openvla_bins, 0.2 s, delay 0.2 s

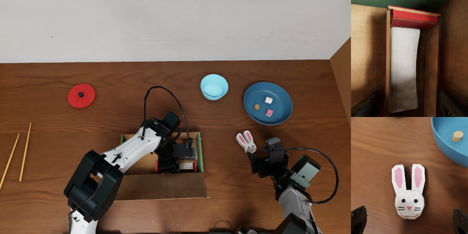R 308 127 845, -25 -47 85, 96 -26 13, 80. L 1 183 866, 37 63 69, 3 73 -68, 54. Camera 896, 1 -41 -91

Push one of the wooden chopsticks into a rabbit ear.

128 128 128 128 128 128 223 127 119 120 128 128 128 150
